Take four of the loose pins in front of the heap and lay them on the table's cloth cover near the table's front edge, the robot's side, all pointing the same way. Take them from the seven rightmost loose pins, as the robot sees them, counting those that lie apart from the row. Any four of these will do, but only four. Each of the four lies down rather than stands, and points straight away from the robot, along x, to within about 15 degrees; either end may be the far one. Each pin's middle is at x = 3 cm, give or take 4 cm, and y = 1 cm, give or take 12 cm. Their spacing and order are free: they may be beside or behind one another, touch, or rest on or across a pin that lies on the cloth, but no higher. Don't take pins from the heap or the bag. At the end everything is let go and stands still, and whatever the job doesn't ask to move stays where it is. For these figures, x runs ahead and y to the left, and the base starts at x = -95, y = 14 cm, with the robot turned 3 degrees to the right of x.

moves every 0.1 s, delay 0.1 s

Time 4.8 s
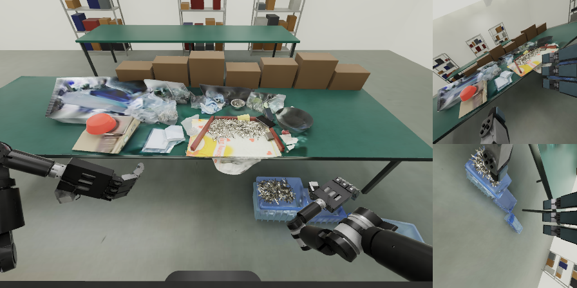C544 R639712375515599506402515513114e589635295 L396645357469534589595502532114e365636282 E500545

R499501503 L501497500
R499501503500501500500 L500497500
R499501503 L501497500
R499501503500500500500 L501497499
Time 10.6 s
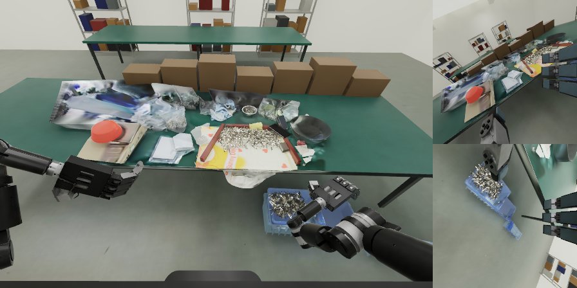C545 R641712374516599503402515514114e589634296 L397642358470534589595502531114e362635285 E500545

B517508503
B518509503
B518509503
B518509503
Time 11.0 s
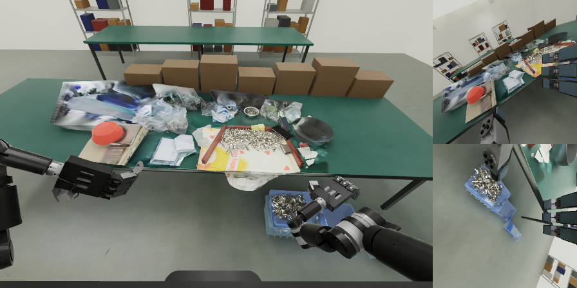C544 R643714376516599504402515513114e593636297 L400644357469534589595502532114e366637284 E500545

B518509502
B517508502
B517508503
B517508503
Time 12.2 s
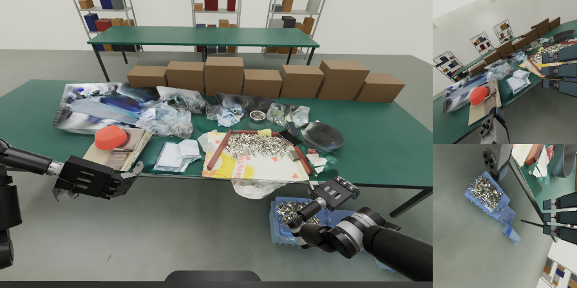C544 R641712375516599504402515514114e590634297 L397642359470534589595502531114e363635286 E500545

B518509503
B518509503
B518509503
B518509503
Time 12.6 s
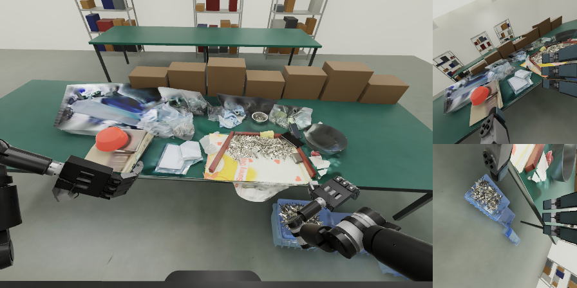C544 R641712375516599504402515514114e589633297 L397641360470534589595502531114e362635287 E500545

B517508502
B517508502
B517508503
B517509503
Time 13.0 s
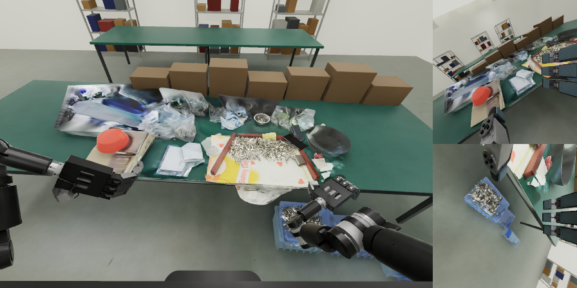C544 R639716370516599503402515515114e588638292 L396646356471534589595502530114e361639283 E500545

B518509503
B518509503
B518508502
B518508502
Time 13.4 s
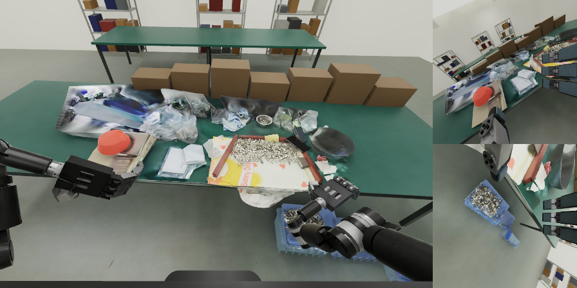C544 R642713374516599504402515514114e590635296 L398643358470534589595502531114e364636285 E500545

B517508502
B517509503
B517509503
B517509503
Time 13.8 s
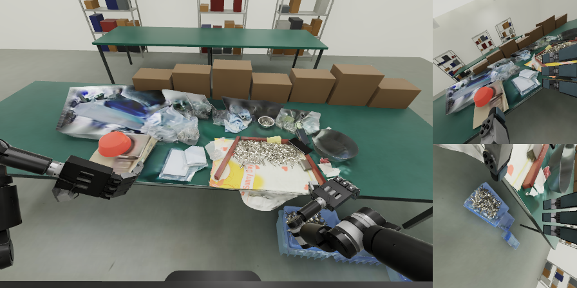C544 R643712375516599503402515514114e591634297 L399642360470534589595502531114e364635287 E500545

B518508503
B518508503
B518508502
B518508502
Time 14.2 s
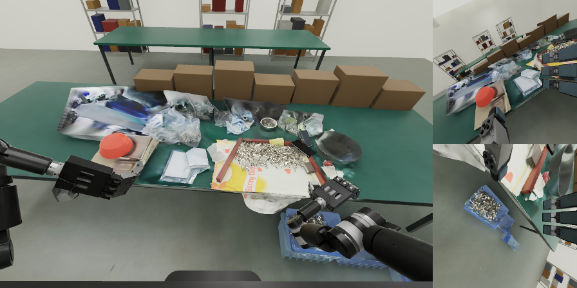C545 R636716373516599503402515515114e583637296 L392646361471534590595502530114e356639288 E500545

B517509502
B517509503
B517509503
B518508503
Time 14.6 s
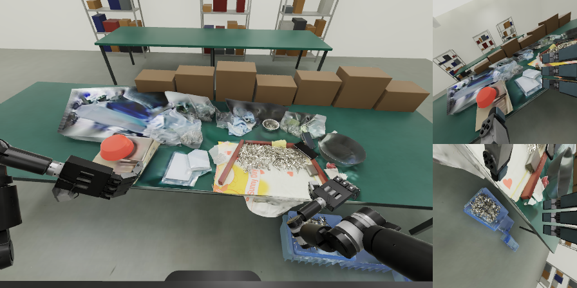C544 R640713376516599503402515515114e588635298 L396643363471534590595502530114e361636291 E500545

B518508503
B518508503
B518509503
B517509502
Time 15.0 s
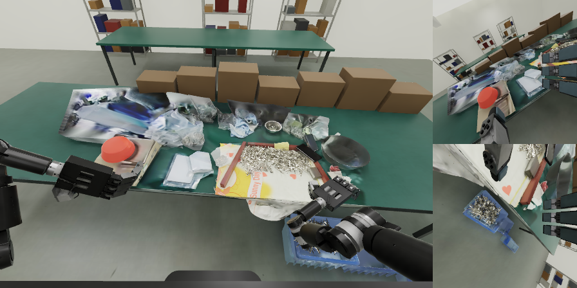C544 R641713374516599504402515514114e590635296 L397643358470534589595502531114e363636285 E500545

B517509502
B517508502
B517508503
B518508503
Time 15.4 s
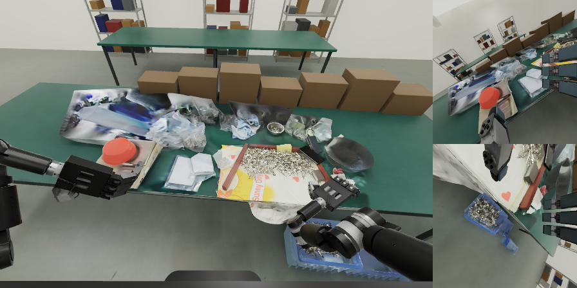C544 R641715376516599504402515514114e590637298 L397645360470534589595502531114e363638287 E500545

B518508503
B518509503
B518509503
B517509502
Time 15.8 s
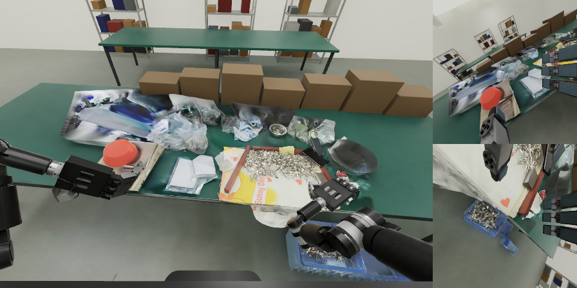C544 R641710378516599503402515515114e589632300 L397640364471534590595502530114e362633291 E500545

B517508502
B517508503
B518508503
B518509503
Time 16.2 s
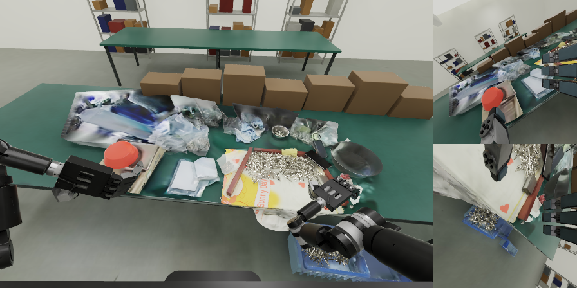C544 R641712375516599504402515514114e589634297 L397642359470534589595502531114e362635286 E500545

B518509503
B518509502
B517508502
B517508502
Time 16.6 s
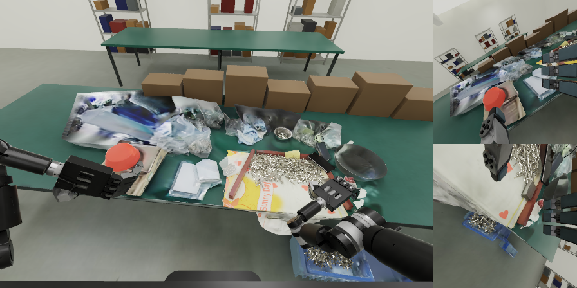C544 R641708376516599504402515514114e589629298 L397637361470534589595502531114e362631288 E500545

B517508503
B518508503
B518509503
B518509503
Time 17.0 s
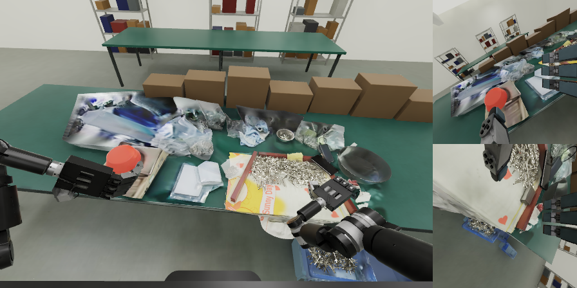C544 R641711376516599504402515514114e590633297 L397641359470534589595502531114e363634286 E500545

B518509502
B517508503
B517508503
B517508503
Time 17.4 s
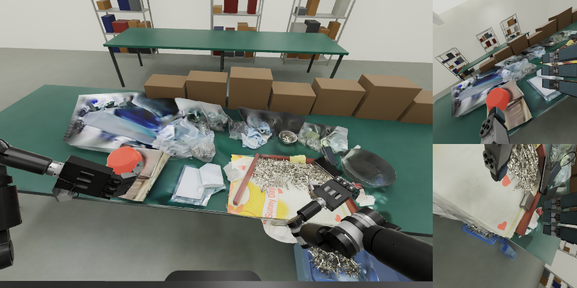C544 R645711373516599503402515515114e594633295 L401641359471534589595502530114e367634286 E500545

B517508503
B518509502
B518509502
B518509502
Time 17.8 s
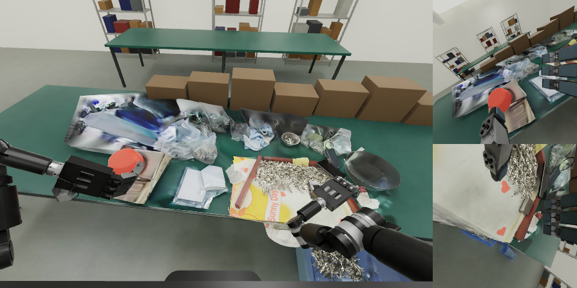C544 R643710372516599503402515515114e591632295 L399640359471534590595502530114e364633286 E500545

B518508503
B518508503
B517508503
B517509503
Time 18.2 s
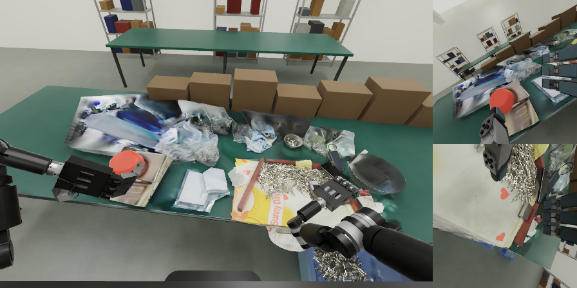C544 R641713374516599504402515514114e590635296 L397643357470534589595502531114e363636284 E500545

B517509503
B517509503
B518508503
B518508502
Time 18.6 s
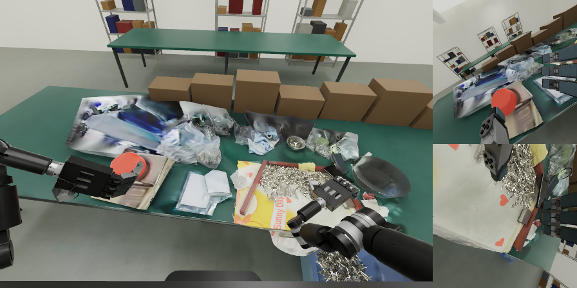C544 R639711376516599503402515515114e587632298 L395641361471534589595502530114e361634288 E500545

B518508502
B518508502
B518509503
B517509503
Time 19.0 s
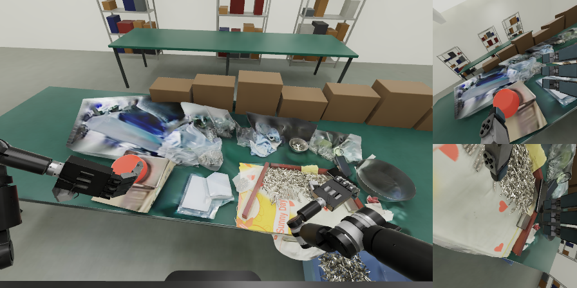C545 R639715373516599504402515514114e588637295 L395645357470534589595502531114e361638284 E500545

B517509503
B517508503
B518508503
B518508502
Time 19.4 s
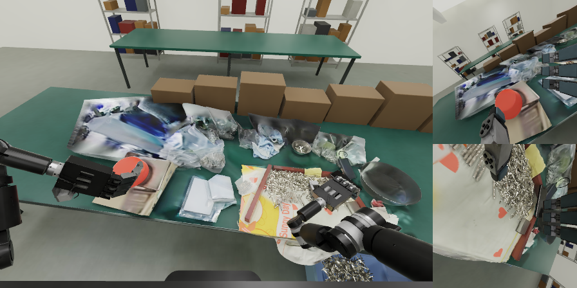C545 R643711371516599504402515514114e592633293 L399641355470534589595502531114e365634282 E500545

B518508502
B518508502
B517508503
B517509503
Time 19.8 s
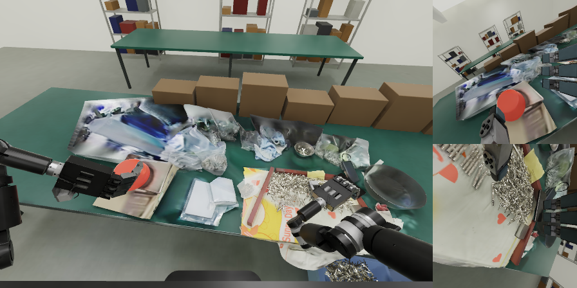C544 R640710376516599504402515513114e590632297 L397640357469534589595502532114e363633284 E500545

B517509503
B518509503
B518508503
B518508502
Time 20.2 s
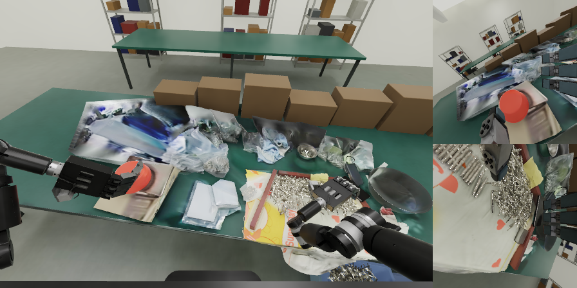C544 R638713374516599504402515514114e587635296 L394643358470534589595502531114e360636285 E500545

B518508502
B517508503
B517509503
B517509503
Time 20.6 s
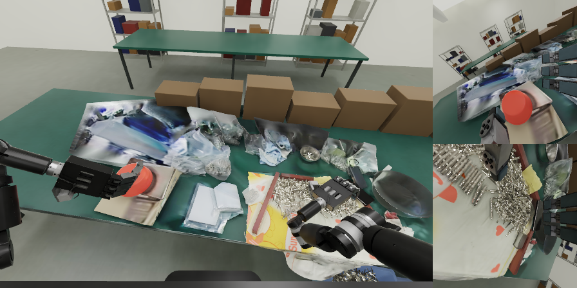C543 R640711378516599504402515514114e589633299 L397641361470534589595502531114e362634288 E500545

B517509503
B513506502
B509504501
B505502501
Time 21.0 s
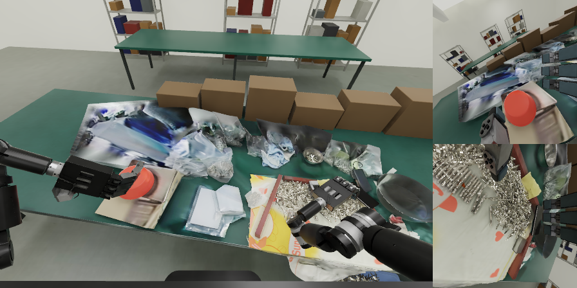C544 R642709380516599504402515513114e591631301 L398639361469534589595502532114e365632288 E500545

hold
hold
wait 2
R502505502500498500500
R504511505500496500500
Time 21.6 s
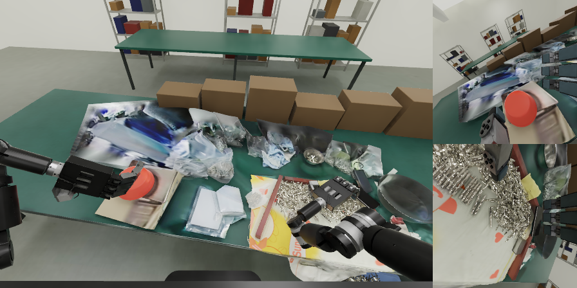C544 R638711372516599504402515515114e586633294 L394641360472534590596502529114e359634288 E500545

R505513506500496499500
R505514505500496500500
R505512506500495500500
R504508504500497499500
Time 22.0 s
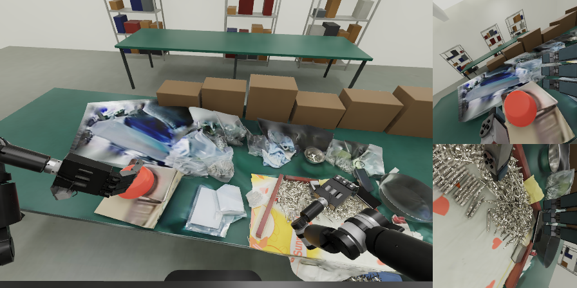C544 R644715376515599505401515508114e593636295 L398640358470534589595502531114e363635287 E500545

R503509503500497499500
R503510504500497500500
R504511504500497500500
R504509504500497499500
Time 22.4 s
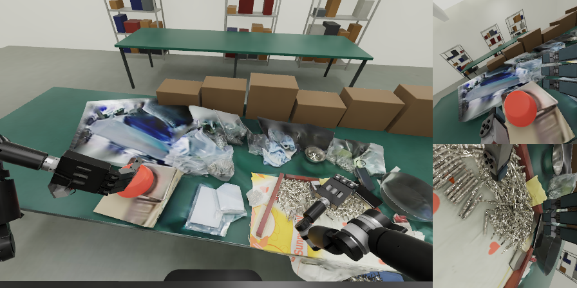C544 R644716377515599506401515503114e594637293 L397638357470534589595502531114e362634288 E500545

R503509504500497500500
R503507504500497500500
R503507503500497499500e504508498
R502507502
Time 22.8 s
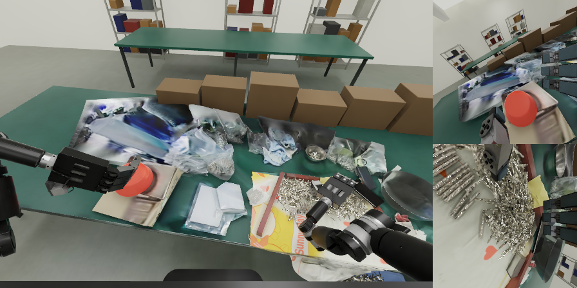C544 R644718380515599507401515498114e595639293 L395636357470534589595502532114e360634290 E500545

R501505499
R500503497
R500503496
R500503496
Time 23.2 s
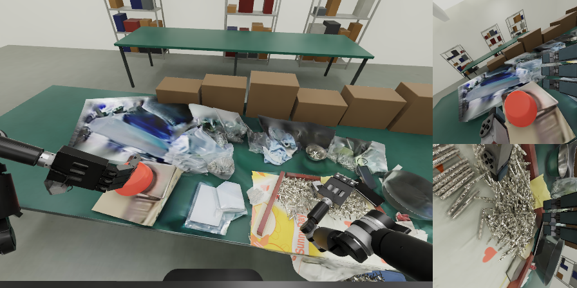C544 R650711378516599507401516497114e601632292 L401628357470534589595502531114e365627291 E500545

R500503497
R500502497
R500502497
R500502498
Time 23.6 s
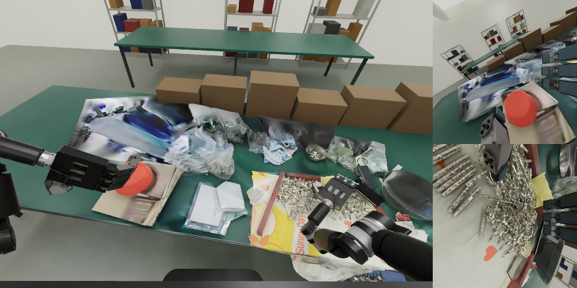C544 R650712377516599507401516497114e601633291 L401628357470534589595502531114e365627291 E500545

R500502498
R500502498
R500501498
R500501497
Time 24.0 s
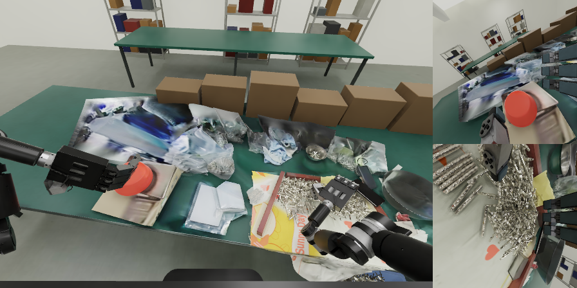C544 R651713376516599507401516497114e601633290 L401628357470534589595502531114e365627291 E500545

R500501498
R500502498
R500502498
R500501497
